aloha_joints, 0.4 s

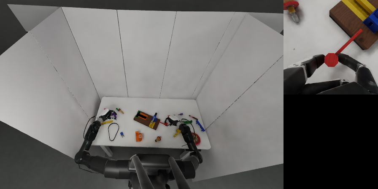R joints -13 -36 13 -7 -26 10 44, 443 -212 56, -15 47 -87, 93 35 3, 19, tips -7 130 176, -6 170 176, -9 119 109, -35 125 113, -59 129 105. L joints -15 59 -16 -2 -9 7 -23, 474 306 156, 6 -71 -70, 97 -12 20, 29, tips 8 124 181, 8 176 179, 12 121 112, 39 124 115, 64 129 106. Camera -107 55 1200, 64 -1 -77, 1 -100 1
[-0.254, 1.027, -0.286, -0.027, -0.157, 0.128, -0.398, 0.28, 0.008, 0.124, 0.181, 0.008, 0.176, 0.179, 0.012, 0.121, 0.112, 0.039, 0.124, 0.115, 0.064, 0.129, 0.106, -0.225, -0.629, 0.220, -0.126, -0.451, 0.166, 0.776, 0.19, -0.007, 0.130, 0.176, -0.006, 0.170, 0.176, -0.009, 0.119, 0.109, -0.035, 0.125, 0.113, -0.059, 0.129, 0.105]

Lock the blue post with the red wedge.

[-0.254, 1.027, -0.286, -0.027, -0.157, 0.128, -0.398, 0.32, 0.008, 0.124, 0.181, 0.008, 0.175, 0.179, 0.012, 0.121, 0.112, 0.039, 0.124, 0.115, 0.064, 0.129, 0.106, -0.250, -0.622, 0.229, -0.100, -0.449, 0.175, 0.789, 0.00, -0.007, 0.129, 0.176, -0.006, 0.170, 0.176, -0.009, 0.119, 0.108, -0.035, 0.125, 0.113, -0.059, 0.129, 0.105]
